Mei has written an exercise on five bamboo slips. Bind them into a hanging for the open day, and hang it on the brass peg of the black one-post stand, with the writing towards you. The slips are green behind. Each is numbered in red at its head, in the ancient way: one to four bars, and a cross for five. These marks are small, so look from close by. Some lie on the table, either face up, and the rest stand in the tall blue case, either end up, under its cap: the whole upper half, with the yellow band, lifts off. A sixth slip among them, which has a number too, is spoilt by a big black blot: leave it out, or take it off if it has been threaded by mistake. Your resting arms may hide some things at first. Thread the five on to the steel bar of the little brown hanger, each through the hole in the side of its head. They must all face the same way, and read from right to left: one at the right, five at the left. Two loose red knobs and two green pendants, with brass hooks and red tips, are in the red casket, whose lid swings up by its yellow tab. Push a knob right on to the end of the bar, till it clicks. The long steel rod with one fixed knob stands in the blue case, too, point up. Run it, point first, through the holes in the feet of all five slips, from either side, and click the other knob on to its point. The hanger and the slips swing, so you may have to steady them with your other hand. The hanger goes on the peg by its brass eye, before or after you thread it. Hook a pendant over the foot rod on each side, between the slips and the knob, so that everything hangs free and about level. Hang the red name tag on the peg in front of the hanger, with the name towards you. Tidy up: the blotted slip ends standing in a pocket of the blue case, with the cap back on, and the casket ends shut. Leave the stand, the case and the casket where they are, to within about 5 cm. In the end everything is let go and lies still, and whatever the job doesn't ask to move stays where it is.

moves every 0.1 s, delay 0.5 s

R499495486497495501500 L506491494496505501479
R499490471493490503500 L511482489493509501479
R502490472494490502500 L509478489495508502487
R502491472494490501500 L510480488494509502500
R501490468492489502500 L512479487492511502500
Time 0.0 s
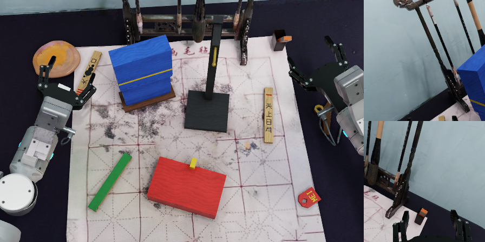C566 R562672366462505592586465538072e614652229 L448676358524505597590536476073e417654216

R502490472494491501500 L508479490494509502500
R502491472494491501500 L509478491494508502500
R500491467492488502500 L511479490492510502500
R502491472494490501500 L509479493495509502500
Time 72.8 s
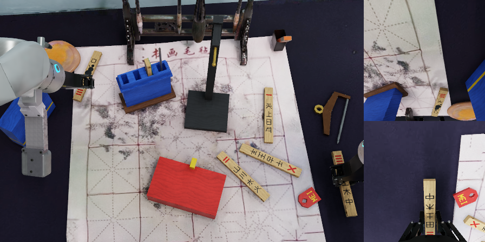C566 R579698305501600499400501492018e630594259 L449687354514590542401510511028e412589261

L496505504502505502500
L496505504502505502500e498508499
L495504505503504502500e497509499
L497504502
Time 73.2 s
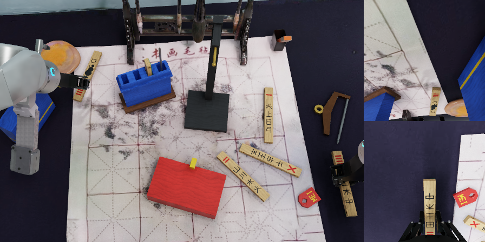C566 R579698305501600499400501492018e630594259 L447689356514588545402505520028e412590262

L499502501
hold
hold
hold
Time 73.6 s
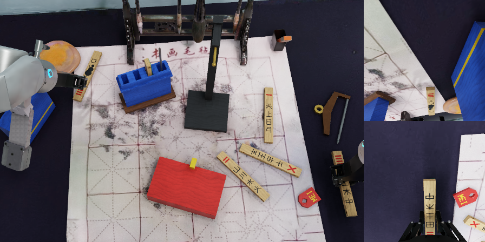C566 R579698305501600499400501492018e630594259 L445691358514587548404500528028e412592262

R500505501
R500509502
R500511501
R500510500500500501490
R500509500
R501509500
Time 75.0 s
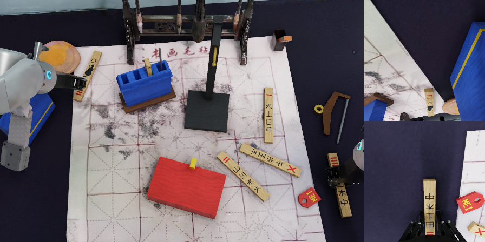C566 R578704306499600499400499492018e629596260 L445691359514587548404500528028e412593262

hold
hold
hold
hold
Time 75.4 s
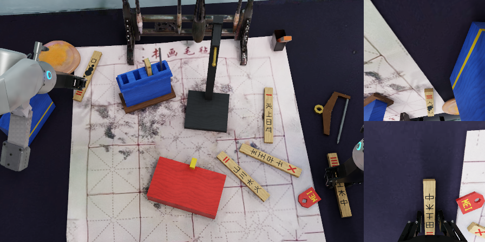C566 R578704306499600499400499492027e629597260 L445691359514587548404500528028e412593262

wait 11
L500509500
L500517499500501500500
L501519498
L501516498
L502510499
L501509499
L501508500
L501509499
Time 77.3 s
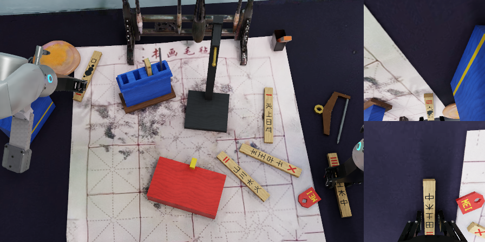C566 R578704306499600499400499492027e629597260 L444695359515586548404500529028e413595262

L501508499
L501508499
L501507499
L501504499
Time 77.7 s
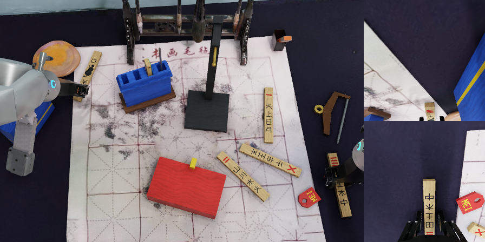C566 R578704306499600499400499492027e629597260 L444699359515586548404500529028e414597263

L501502500
L501501500500501501472
L502501499499501500472
L502500499499500500483
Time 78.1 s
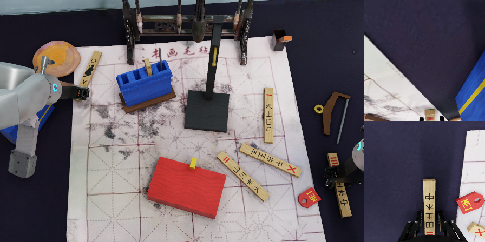C566 R578704306499600499400499492027e629597260 L444702358515586548404500529028e415599264

L501500500500500500483e498504499
L501500499500500500483e498504498
L500501498
hold
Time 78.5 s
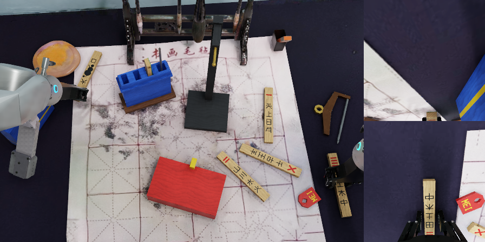C566 R578704306499600499400499492027e629597260 L444703358515586548404500529017e415600264

hold
hold
hold
hold
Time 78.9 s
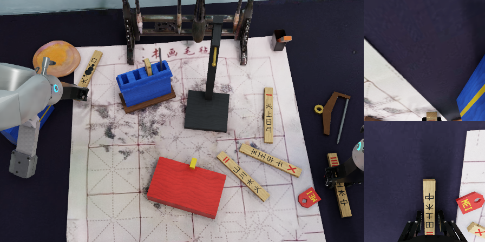C566 R578704306499600499400499492027e629596260 L445703359515586548404500529017e414600263

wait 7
R501482499 L501485500499499500490
R501463499 L502469500498498499490
R499471504 L506466503496494494490
R499490505 L508473503493489491490
L508479502491488491490
L509480502491488491490
L509480503492488490490
L509481503492488490490
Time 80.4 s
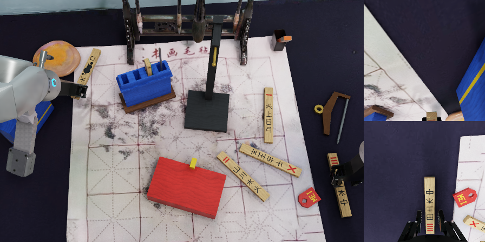C566 R579697305500600499400500492028e631594258 L446696357515588545404503526017e413597263

L508481502491488491490
L509481502491488491490
L509481503492488491490
L508481502492488491490
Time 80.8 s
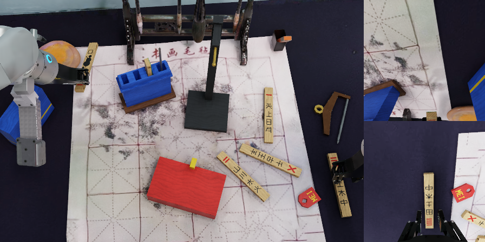C566 R579695306500600499400500492028e631593258 L449688356521591536402520507017e414595263

L508481501491488491490
L508481502491488491490
L509482502491488491490
L508482502491488491490
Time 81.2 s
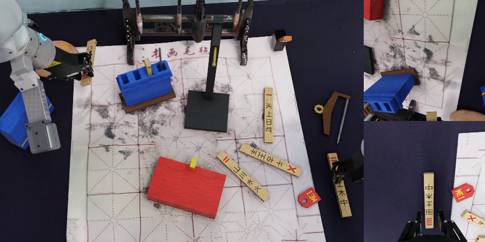C566 R578695306500600499400500492028e631593258 L453682356529592527407534485017e416595265

L508482501492488491490
L508482501492488491490
L509481501491488491490
L509480502491487491490
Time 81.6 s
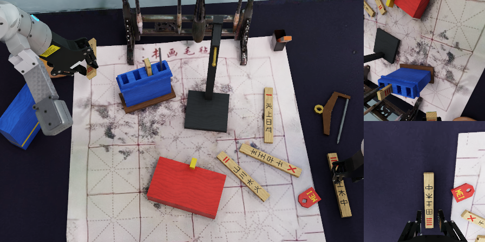C566 R578695306500600499400500492028e631593258 L457674355538590520418543463017e419594266

L511481501491488491490
L510481500491488491490
L510480500491487490490
L510480499490488490490
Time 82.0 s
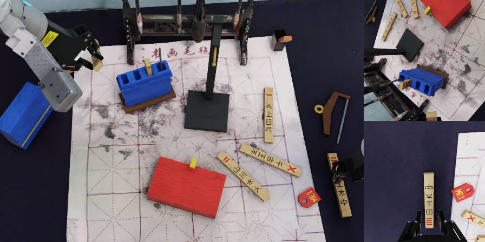C566 R578695306500600499400500492028e631593258 L461667355548586516433548443017e420594267

L510480500490488491490
L510480501491487491490
L511479499491488491490
L510478499491488490490
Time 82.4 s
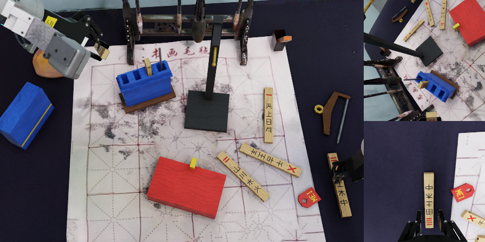C566 R579695306500600499400500492028e631593258 L466659355558581514452547426017e420594267

L511480499491488490490
L509482499491488491490e492491494
L510484499491488491490e492491494
L507488500490488492490
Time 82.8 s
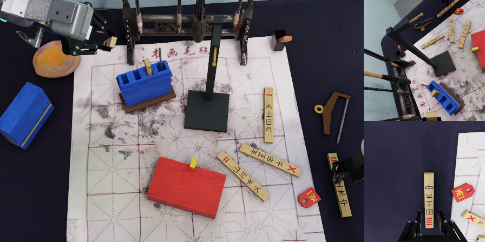C566 R579695306500600499400500492028e631593258 L470651354566573514474540412017e418593266

L507493499490488491490
L507496500491488491490
L504509498490488491490
L502515499491489491490
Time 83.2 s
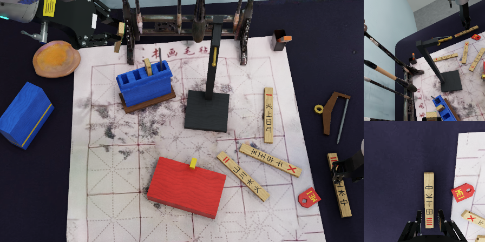C566 R579695306500600499400500492028e631593258 L475643354575564517496530405017e414592263

L500515498493493495490
L500512499496496497490
L500509501498497497490
L499510500498497498490
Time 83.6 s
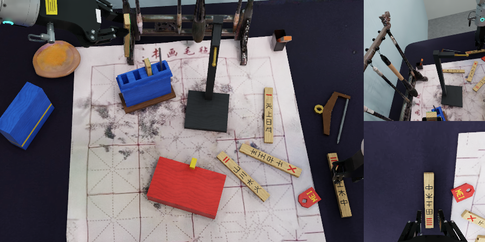C566 R579695306500600499400500492028e631593258 L478640354579556523517516403017e411592261

L499508500498497499490
L500508500498498499490
L500508500498498498490
L499508501498497498490
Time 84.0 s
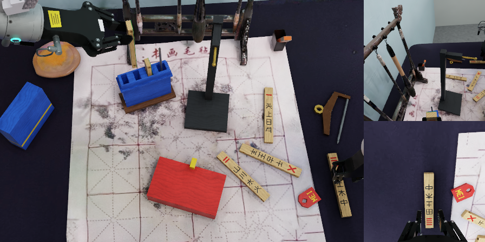C566 R579695306500600499400500492028e631593258 L479645354582552526527506404017e409596259

L499505501
L500502500
hold
hold
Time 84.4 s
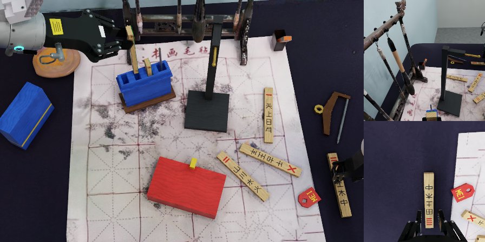C566 R579695306500600499400500492028e631593258 L479648354582550527530503405017e408598258

hold
hold
L499504500500499500490
L499507499500497499490
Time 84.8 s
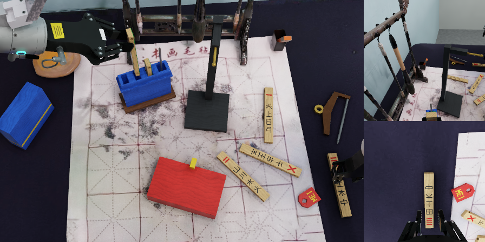C566 R579695306500600499400500492028e631593258 L479650354582549528532501405017e408599258

L499507498499497499490
L500507498
L500507500
L500508500
L501505500
L501502500
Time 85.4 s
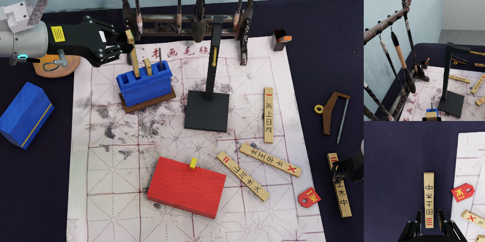C566 R579695306500600499400500492028e631593258 L478651354582549531535501406017e407600257

hold
hold
L501508500
L501515500
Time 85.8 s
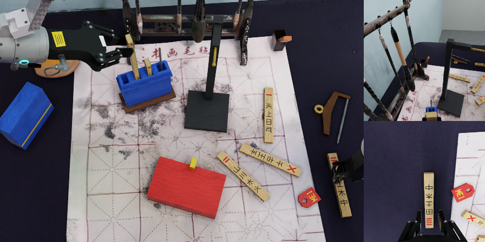C566 R579695306500600499400499492028e631593258 L478654354582549531535500406017e407601257

L500526499
L500530499
L500523499
L500519499
L500518500
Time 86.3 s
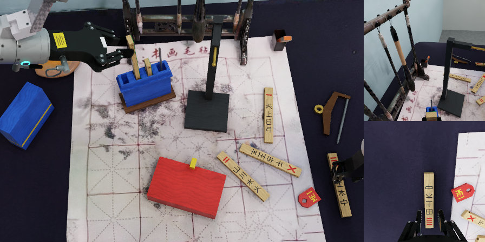C566 R579695306500600499400499492028e631593258 L478655354582549531535501406017e407602257

L501519499
L501515500
L500510500
L500508499
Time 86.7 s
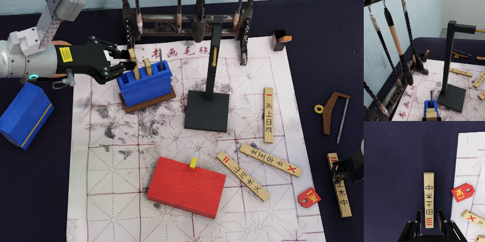C566 R579695306500600499400499492028e631593258 L478665354582549531535500406017e409606258

L500508499
L501509499
L501509499
L501509499
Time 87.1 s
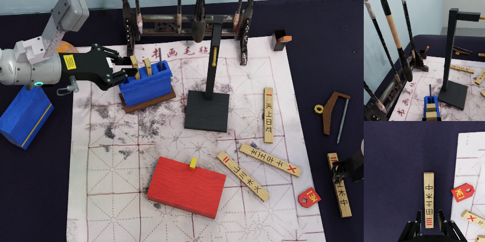C566 R579695306500600499400499492028e631593258 L478671354582549531535500406017e411608259

L500507500
L500504500500500500514
L500502499500500500513
L501501499500501500510
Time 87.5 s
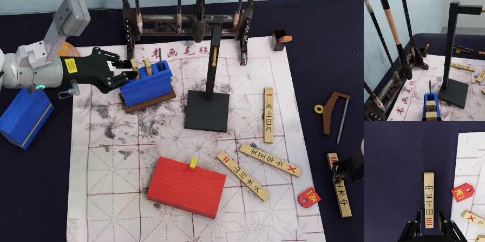C566 R579695306500600499400499492028e631593258 L478673354582549531535500406017e412610260

hold
hold
hold
hold
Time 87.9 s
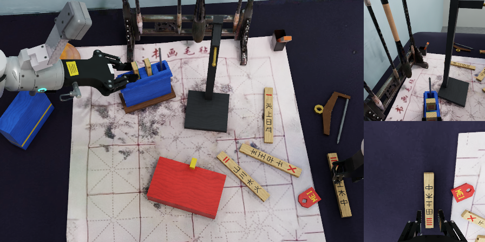C566 R579695306500600499400499492028e631593258 L478675354582549531535500406023e413611260

hold
hold
hold
hold
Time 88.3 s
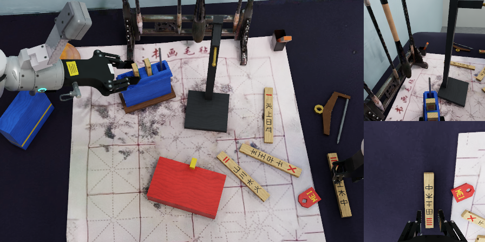C566 R579695306500600499400499492028e631593258 L478675354582549531535500406029e412610260

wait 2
L495486499500500501500
L491471497500500502500
L496460501499499508500
L503460504496499514500
L510463504496500516500
L510472505497500517500
L511489504496501517500
L510500504496501516500
L506503503498500509500
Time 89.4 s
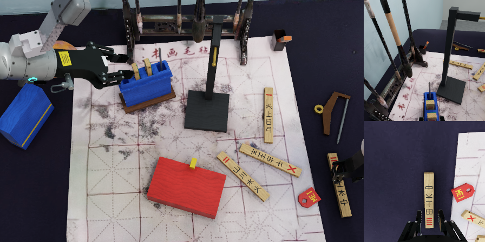C566 R579695306500600499400499492028e631593258 L477666353577557529536500407029e410603259

L504503502499500506500
L501506502498499506500
L504505502498500505500
L502505502499500505500
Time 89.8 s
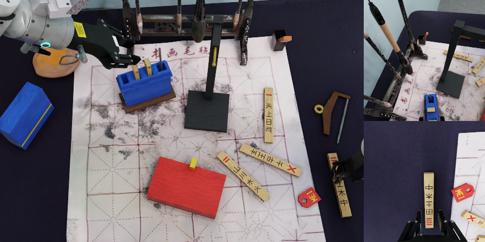C566 R579695306500600499400499492028e631593258 L480659354561576524535501406029e414592263

L501506502499500505500
L502505502499500505500
L502504501499499504500
hold
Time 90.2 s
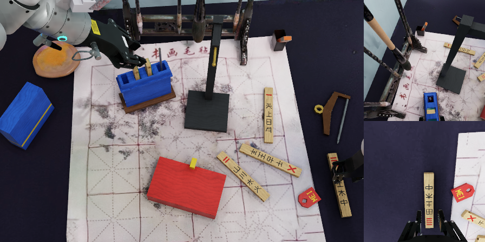C566 R579695306500600499400499492028e631593258 L482662355553582521535502406029e419590267

hold
hold
L499498501
hold
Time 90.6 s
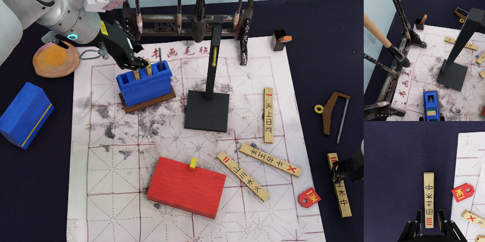C566 R579695306500600499400499492028e631593258 L483665355547586519535502406029e423590269

hold
hold
hold
L502508501
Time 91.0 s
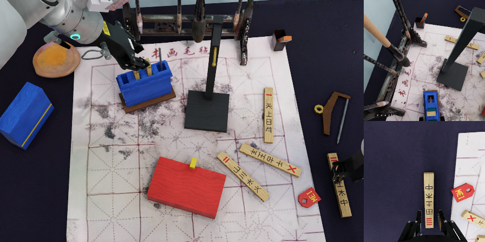C566 R579695306500600499400499492028e631593258 L483665355546587519535502406029e424589269

L504514502
L505517501
L504514501
L503510500
L502508500
L502508501
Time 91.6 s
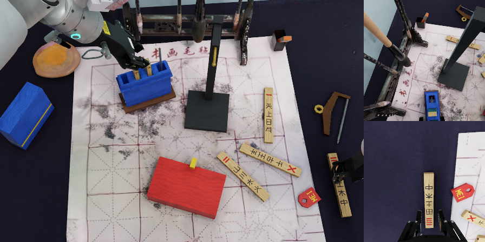C566 R578695306500600499400499492028e631593258 L483666356546587520535503407029e424590269

L502509501
L503509500
L503508500
L502505500
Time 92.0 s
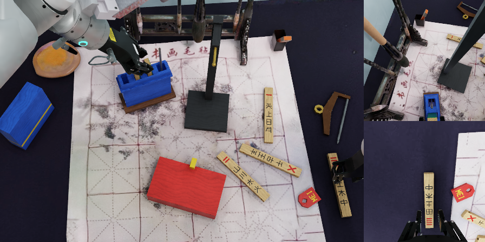C566 R578695306500600499400499492028e631593258 L484671356546587520535502406029e426593270

L501503500
L500501500500500501471
L500501500500500501471
L500500500501500500483
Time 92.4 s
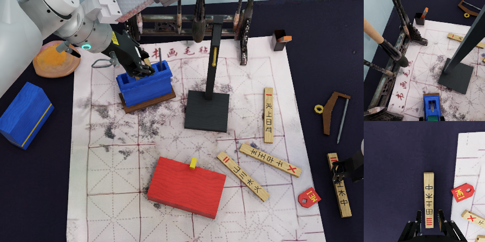C566 R578695306500600499400499492028e631593258 L485673357546587520535502406029e427594271

L500500500501500500483
L499500500500500500483
hold
hold
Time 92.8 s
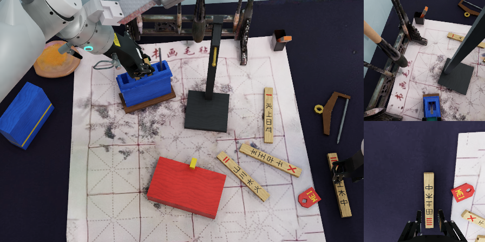C566 R578695306500600499400499492028e631593258 L485674357546587519535502406018e427594271

hold
hold
R492494499503503506500 L500485500
R484489499506505512500 L500470500
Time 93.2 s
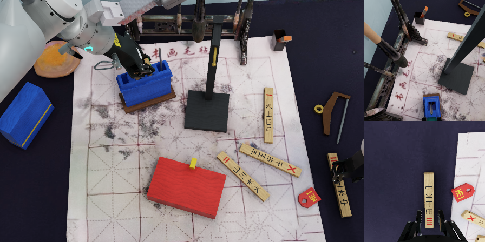C566 R578695306500600499400499492028e631593257 L485674357545587520535503406018e427594271

R488491499505504509500 L500472502
R490492498504503508500 L500471502
R485490498505504511500 L500467500
R487491498505504510500 L500465501
R488492497505504510500 L500466501
R485491497506504512500 L500464500
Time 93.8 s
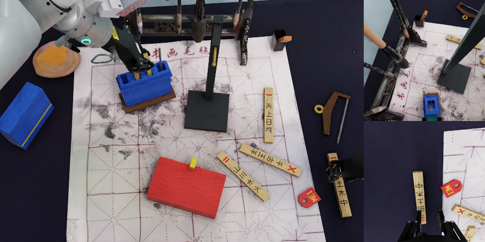C566 R574693306490599504401490496028e634593253 L485668357545587520535503406018e427591271

R487492497505504510500 L500466501
R485490496505505512500 L503480493497496493490
R481487497507505515500 L506494485493492488490
R481487496507506515500 L505501481491492486490
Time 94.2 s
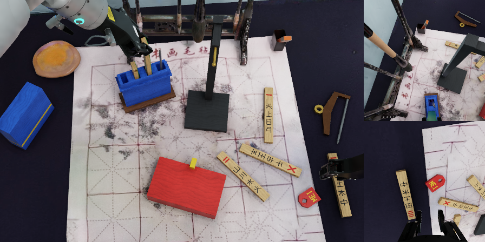C566 R569688306476596512403475500028e638594247 L485656357545587519535503406018e426585270

R481487495507506515500 L506502480491492485490e476521490
R480487495507506516500 L505501480491492485490e476522488
R481488494507506516500 L507501479490492485490
R481489494507506515500 L506501480490492486490
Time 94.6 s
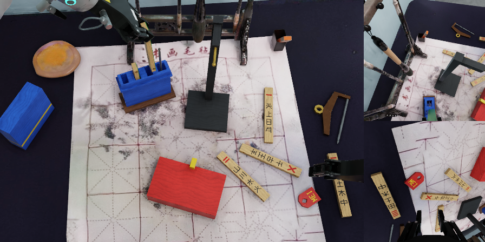C566 R561683305459588523409458503028e642595239 L487646355550584519539498408018e424582268

R480489494506506515500 L506502479491492486490
R479489494506505516500 L505502479491492486490
R479489494507505516500 L505502479491493485490
R480490493506505515500 L505502480491492485490
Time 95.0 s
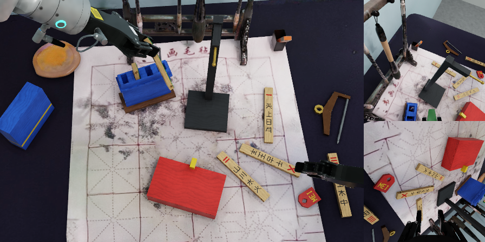C566 R553676305442573537423437504028e645595230 L489646347565574516547477415018e414589263

R478490492506505515500 L505502480491492486490
R478489493506505516500 L506502479491493486490
R476490492506504516500 L506501479491492486490
R477490493506505515500 L505502479490492486490
